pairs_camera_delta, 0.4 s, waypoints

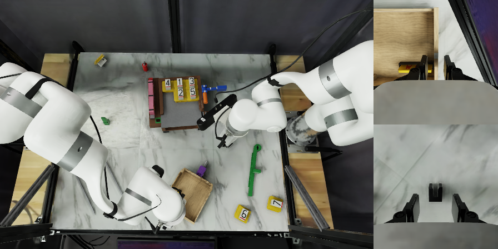R 168 59 966, 0 34 94, 74 -63 22, 47. L -42 308 877, 0 34 94, -51 81 -29, 26. Camera 991, 0 -33 -94

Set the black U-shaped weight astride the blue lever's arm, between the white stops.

R: position x=+1 y=+14 z=+37 rotation rx=+0.0 ry=+0.1 rz=-0.1 grip=+1 | L: position x=+0 y=+0 z=+0 rotation rx=-0.1 ry=+0.0 rz=+0.0 grip=+1
